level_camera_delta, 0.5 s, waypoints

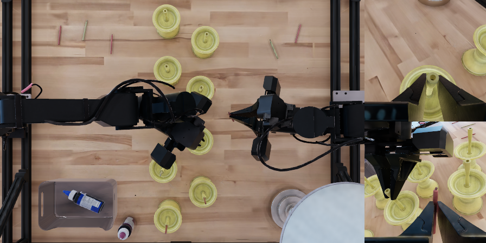R 123 699 14, -87 48 8, 24 28 93, 3. L 38 738 -46, 62 66 -42, -55 -2 -84, 10. Camera 852, 0 100 0, 100 0 0

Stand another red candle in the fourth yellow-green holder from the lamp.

R470470445537456537497 L500500500500500500492
